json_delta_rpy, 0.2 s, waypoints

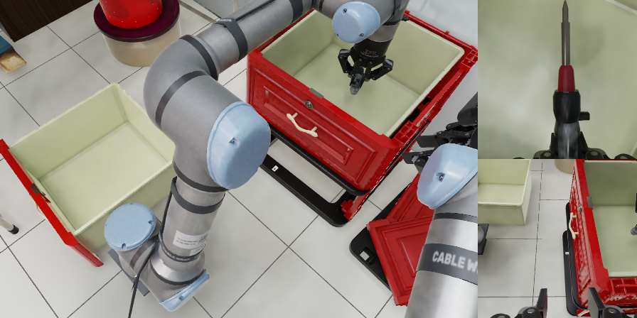R 416 -92 578, 4 63 -78, 100 -1 4, 42. L 662 142 373, 0 0 -100, 43 -90 0, 21. Camera -36 -115 1119, 36 36 -86, 71 -71 0

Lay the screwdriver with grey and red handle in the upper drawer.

{"right": {"position": {"x": 0.1, "y": 0.1, "z": 0.0}}, "left": {"position": {"x": -0.1, "y": 0.0, "z": -24.9}, "grip": 0.00}}
